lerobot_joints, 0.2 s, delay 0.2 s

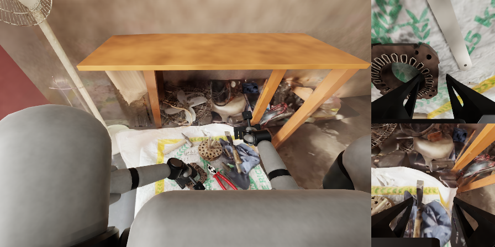R joints 5 14 1 -98 1 41 -1, 598 -277 151, 75 -11 -66, 1 -98 18, 89. L joints -19 30 -68 -87 -60 10 -59, 359 58 18, 0 0 -100, -68 73 0, 56. Torso joints 360. Base. Camera 62 60 761, 70 -1 -72, -1 -100 0
{"right_j1.pos": 4.8, "right_j2.pos": 13.6, "right_j3.pos": 0.6, "right_j4.pos": -97.5, "right_j5.pos": 0.6, "right_j6.pos": 40.9, "right_j7.pos": -0.7, "right_grip.pos": 99, "left_j1.pos": -18.6, "left_j2.pos": 30.4, "left_j3.pos": -68.2, "left_j4.pos": -86.8, "left_j5.pos": -59.9, "left_j6.pos": 10.1, "left_j7.pos": -59.1, "left_grip.pos": 62, "t1.pos": 360.0, "forward.pos": 0.0, "left.pos": 0.0, "turn_left.pos": 0.0}

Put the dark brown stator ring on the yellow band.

{"right_j1.pos": 4.8, "right_j2.pos": 13.6, "right_j3.pos": 0.6, "right_j4.pos": -97.5, "right_j5.pos": 0.6, "right_j6.pos": 40.9, "right_j7.pos": -0.7, "right_grip.pos": 99, "left_j1.pos": -18.5, "left_j2.pos": 30.3, "left_j3.pos": -68.0, "left_j4.pos": -86.7, "left_j5.pos": -60.0, "left_j6.pos": 9.7, "left_j7.pos": -59.1, "left_grip.pos": 18, "t1.pos": 360.0, "forward.pos": -0.1, "left.pos": 0.0, "turn_left.pos": 0.0}
